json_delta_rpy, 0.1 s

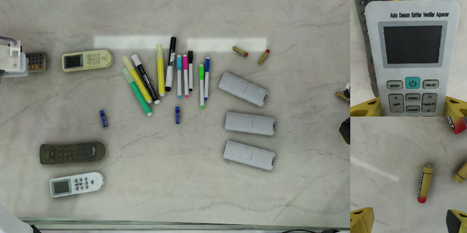R 281 -426 50, -2 0 -100, 44 -90 -1, 61. L 424 433 83, 9 2 -100, -99 -6 -9, 44. Camera 151 -1 847, 20 1 -98, 0 -100 -1

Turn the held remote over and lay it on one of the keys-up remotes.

{"right": {"grip": 0.66}, "left": {"position": {"x": 0.0, "y": -0.4, "z": 0.1}, "grip": 0.36}}
